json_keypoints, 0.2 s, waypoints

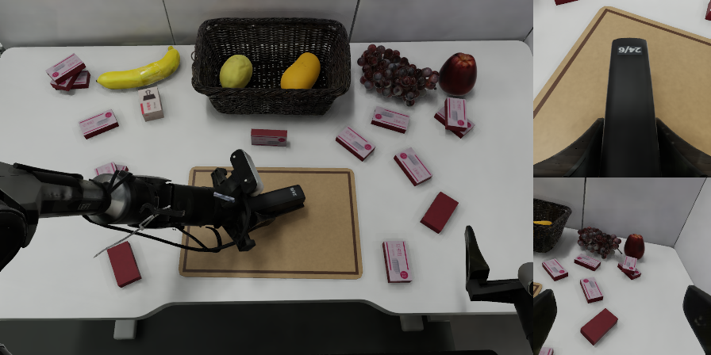R 178 -308 202, 97 -1 -22, 4 -97 22, 100. L 272 10 48, 23 -67 -70, -93 -37 5, 33. Camera 2 -2 699, 45 1 -89, 1 -100 -1
{"right": {"points": [61.2, -305.8, 229.1, 176.1, -249.2, 189.3, 180.3, -366.0, 215.7]}, "left": {"points": [243.9, 90.4, 132.2, 247.0, -0.4, 49.4, 296.6, 19.5, 46.8]}}

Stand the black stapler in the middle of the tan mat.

{"left": {"points": [239.4, 77.5, 134.4, 248.8, -9.5, 50.1, 284.6, 2.6, 50.2]}}
